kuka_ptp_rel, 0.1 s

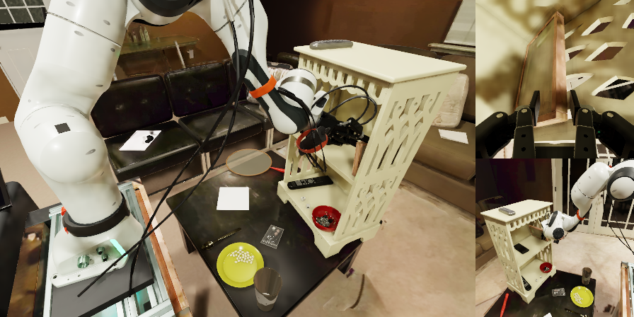R joints 15 34 -23 -106 -118 149 91, 749 -158 520, 70 -61 -38, -10 -61 78, 39. Camera 101 -499 915, 40 70 -59, 86 -51 -2

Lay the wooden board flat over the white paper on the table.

PTP_REL {A1 -1.43, A2 0.24, A3 0.67, A4 1.04, A5 -0.74, A6 2.26, A7 2.08}
